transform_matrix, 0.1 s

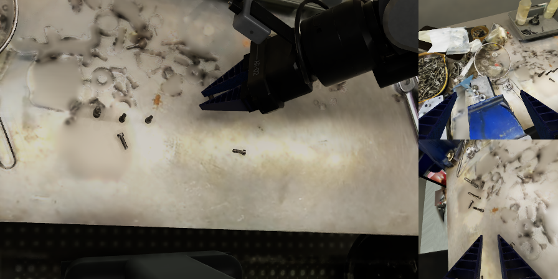R 294 20 47, -19 74 -65, 80 -27 -54, 25. L 242 422 228, 76 -30 -58, -38 -93 -2, 103. Camera 156 199 716, 11 -26 -96, -3 -97 26
right matrix: 0.571 0.799 -0.191 0.294 0.622 -0.269 0.735 0.020 0.536 -0.538 -0.651 0.047; gripper: 0.025
left matrix: 0.532 -0.375 0.759 0.242 -0.233 -0.927 -0.295 0.422 0.814 -0.020 -0.580 0.228; gripper: 0.103

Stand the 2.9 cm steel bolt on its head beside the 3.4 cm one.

right matrix: 0.606 0.767 -0.209 0.297 0.644 -0.320 0.695 0.016 0.466 -0.556 -0.688 0.044; gripper: 0.026
